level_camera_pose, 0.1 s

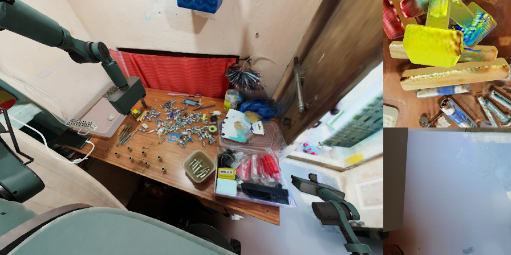R 516 775 183, 20 81 55, 94 -2 -33, 86. L -293 435 429, 1 100 0, 38 -1 93, 79. Base. Head 20 55. Camera 467, -8 80 59, 100 10 0
R629694296520581555594498467086 L427609357501600500538499593079 B500500500 E500500

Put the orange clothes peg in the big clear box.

R629694296521581555594498467086 L427610357501600500538500593078
